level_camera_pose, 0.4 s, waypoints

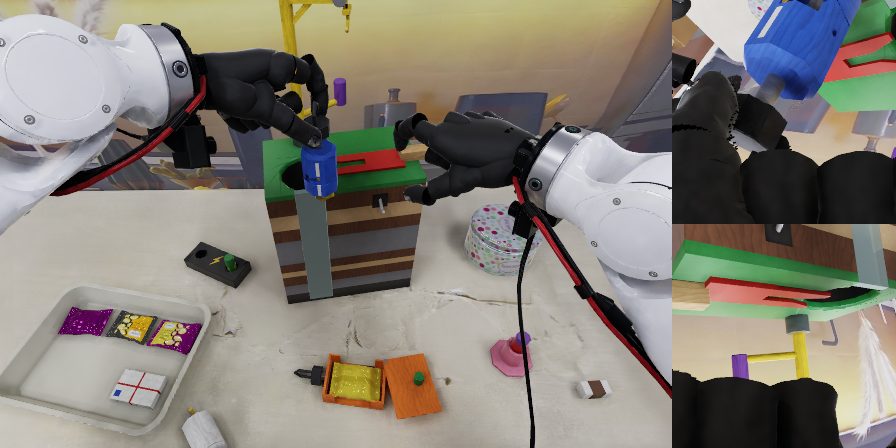R 83 324 395, -69 71 16, 10 31 -95, 53, tips -46 -112 209, -29 -170 210, -30 -119 117, -5 -123 123, 0 -119 94. L -32 253 391, 81 58 -8, 9 1 100, 25, tips -4 122 219, 1 151 207, -11 112 130, -3 124 111, 16 121 105. Camera 673, -3 72 69, 100 4 0
R521581349431571516510531405053t500500500i500500500m500500500r500500500l500500500 L492563348581558492509501600025t500500500i500500500m500500500r500500500l500500500

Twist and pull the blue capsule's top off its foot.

R515605337407537495511514402055 L498584332574558465542501591000
